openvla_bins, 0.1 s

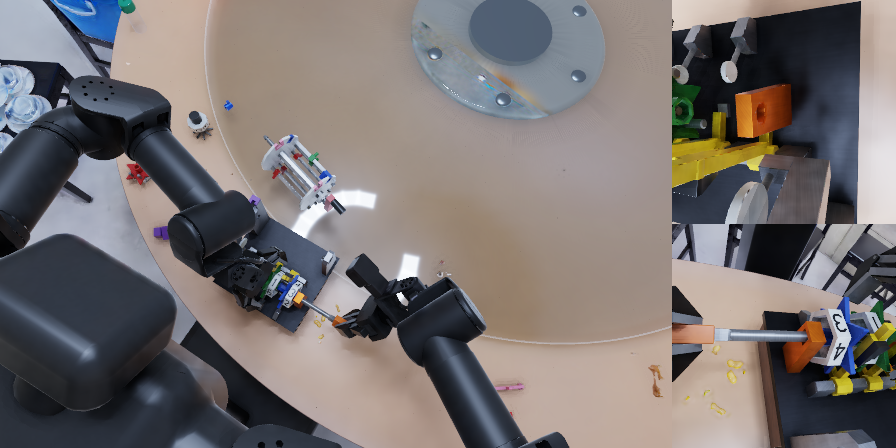R 20 215 873, -64 36 68, 44 -55 71, 14. L -141 129 909, 30 31 90, 51 -85 13, 100. Camera 1010, 0 -30 -95

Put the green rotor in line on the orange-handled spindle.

128 128 128 128 128 128 0 126 127 123 128 128 128 239
